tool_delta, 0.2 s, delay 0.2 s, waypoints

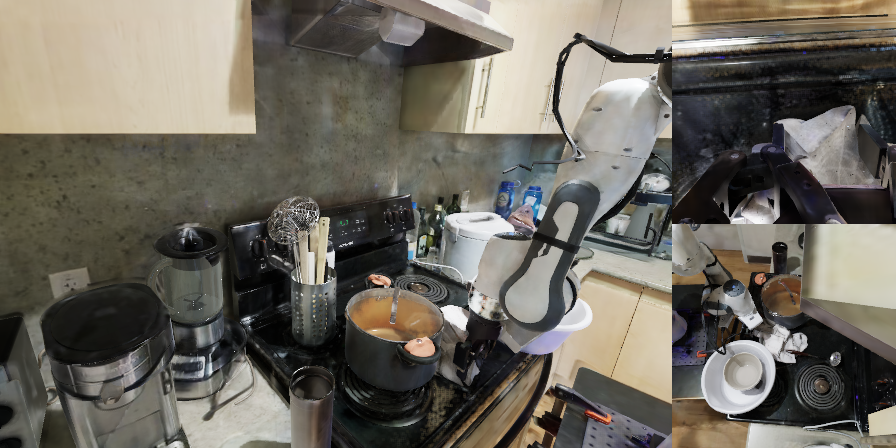R 333 555 627, -9 100 2, -81 -6 -58, 54. Camera 574, 1 31 95, 100 -3 0

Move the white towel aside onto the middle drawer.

R504493479500503500460
